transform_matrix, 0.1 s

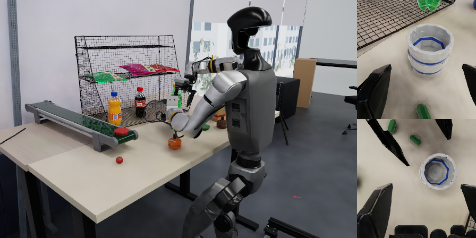R 366 -89 104, 3 44 -90, 99 11 9, 70. L 367 -28 49, 60 -72 -35, -77 -64 0, 69. Camera -401 902 443, 59 -75 -32, -78 -62 1
right matrix: -0.143 0.989 0.031 0.366 0.889 0.114 0.443 -0.089 0.434 0.091 -0.896 0.104; gripper: 0.070
left matrix: 0.221 -0.771 0.598 0.367 -0.266 -0.637 -0.723 -0.028 0.938 0.001 -0.346 0.049; gripper: 0.069

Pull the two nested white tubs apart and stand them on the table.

right matrix: 0.138 0.983 0.125 0.386 0.862 -0.181 0.474 -0.083 0.488 0.042 -0.872 0.115
left matrix: 0.222 -0.771 0.597 0.367 -0.265 -0.637 -0.724 -0.028 0.938 0.003 -0.346 0.049; gripper: 0.070
